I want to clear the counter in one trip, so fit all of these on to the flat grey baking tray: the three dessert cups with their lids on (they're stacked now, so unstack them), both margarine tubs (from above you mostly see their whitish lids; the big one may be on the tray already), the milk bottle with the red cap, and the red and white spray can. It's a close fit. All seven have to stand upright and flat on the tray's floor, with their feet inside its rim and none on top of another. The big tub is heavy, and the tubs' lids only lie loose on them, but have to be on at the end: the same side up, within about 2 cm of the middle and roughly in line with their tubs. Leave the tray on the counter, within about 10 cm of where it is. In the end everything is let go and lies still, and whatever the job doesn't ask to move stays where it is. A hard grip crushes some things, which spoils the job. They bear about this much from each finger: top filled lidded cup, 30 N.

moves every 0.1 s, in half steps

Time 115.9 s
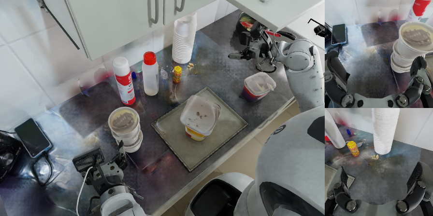C559 R571658424416526548549497587121e651685335 L451655309457526586589496545120e541682231

R494508490498490502500 L518508505498504504500
R487516478496478504500 L538516509496508506500
R481530475498466504500 L558526514498512504500
R475538471500460506500 L566528514500514502500
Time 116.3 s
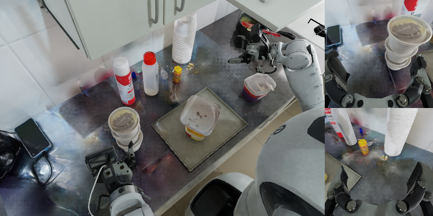C559 R568660420409523533534499594121e653684336 L458658311460526588591500541120e545682230

R471546471500458506500 L579534515500518498500
R467546471500456506500 L585536515500518498500
R467542471498454506500e536470563 L587538515500518498500
R467538469498454504500e563444586 L589538515500518500500e548480446
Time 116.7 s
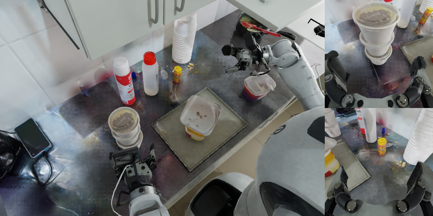C559 R560669412401516498497500600121e660678348 L476665314473525593596500528120e558680225

R469544461500454498500 L589538515500518500500e540476435
R468546453500454494500 L593544515496520498500
R472554439502452490500e545344641 L593540517498520498500
R476554431504450488500e496356626 L591536519500520498500e528474453
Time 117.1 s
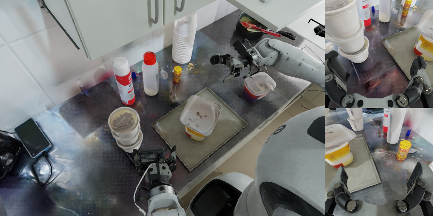C559 R552675400407516466466500594121e671656371 L494673318486526596599500514120e567676216

R477550421504450490500e459376607 L589536519500520498500e514472442
R481548413504446490500e433390596 L591542517498520498500
R489546416506442490500e405384593 L593540515498520498500
R499552422508436488500e377378588 L591538515500520498500e503474454
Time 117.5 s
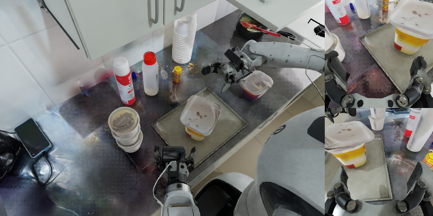C559 R546677387418515444443499582121e662641385 L512680322499526597600500501120e571671208

R512560434512430486500e348380579 L587536517500518498500e482476447
R522564445515424481500e328390564 L587540517498520498500
R531568459519422479500e323410546 L575532522500516498500
R523538473518426485500e325430524 L563530526500512498500e471498481
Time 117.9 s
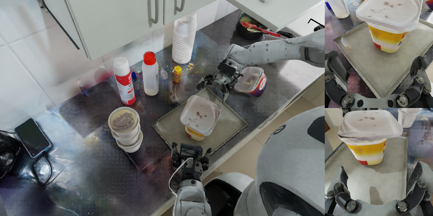C559 R547687375445519419417499556121e641631393 L527687326510526596599500490120e569669202

R505522474516446489500e364454506 L543524531500508498500e458506487
R491522464510466492500e410478497 L533522533498508500500
R491514476504486496500 L515510524
R498506492 L504502510
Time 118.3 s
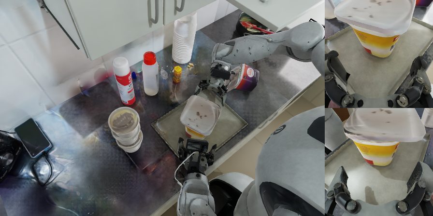C559 R546690370463525411408500538121e624626394 L533690331514526595599499486120e564670202

hold
hold
hold
R493504484504500500500 L504506510500492500500
R487506468508500498500 L511510518500486500500
